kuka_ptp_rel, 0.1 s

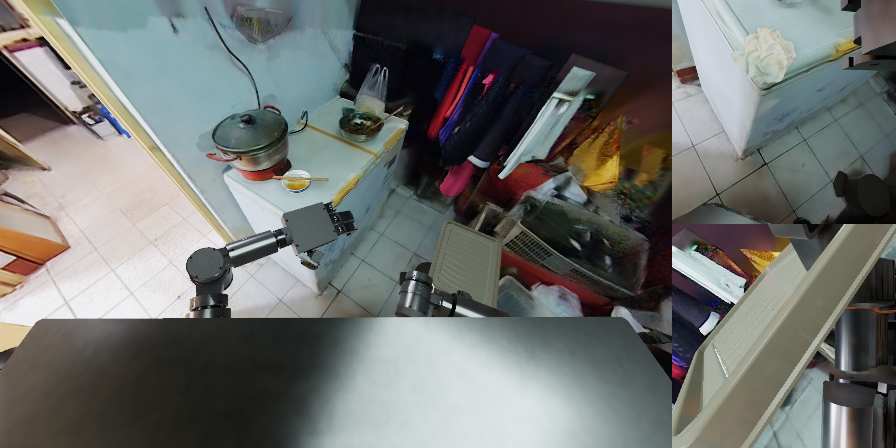R joints -93 91 -156 89 -6 -123 90, 272 -410 -34, 75 -66 0, 4 4 100, 0, tips -60 -82 121, -59 -91 115, -31 -90 89, -6 -90 63. L joints -69 -121 -86 120 -44 -73 -78, 358 37 154, 9 16 -98, 81 -58 -2, 128, tips -61 47 147, -93 189 127, -73 217 120, -11 105 32. Torso joints 125. Base. Camera 60 -3 677, 57 0 -82, 0 -100 0

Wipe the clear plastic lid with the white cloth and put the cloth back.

L: GRIP(128.2)
SET_base({forward 5.0, left 0.6, turn_left 0.30})
